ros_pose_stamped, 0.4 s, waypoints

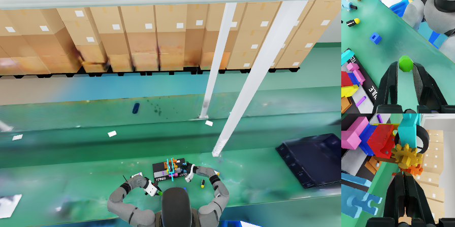R 332 -59 115, 41 85 -33, 14 30 94, 0. L 169 93 116, -30 -68 -67, -77 59 -26, 18. Camera -47 25 1129, 66 -4 -75, -7 -100 -1
right_pose: {position: {x: 0.3318, y: -0.0592, z: 0.1148}, orientation: {x: 0.177, y: 0.797, z: 0.563, w: 0.130}}
right_gripper: {position: 0.0000}
left_pose: {position: {x: 0.1692, y: 0.0931, z: 0.1159}, orientation: {x: 0.358, y: -0.840, z: 0.280, w: 0.295}}
left_gripper: {position: 0.0184}

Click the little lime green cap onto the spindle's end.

right_pose: {position: {x: 0.3336, y: -0.0592, z: 0.1140}, orientation: {x: 0.178, y: 0.797, z: 0.561, w: 0.132}}
left_pose: {position: {x: 0.2192, y: 0.0775, z: 0.1457}, orientation: {x: 0.482, y: -0.682, z: 0.412, w: 0.364}}
left_gripper: {position: 0.0000}
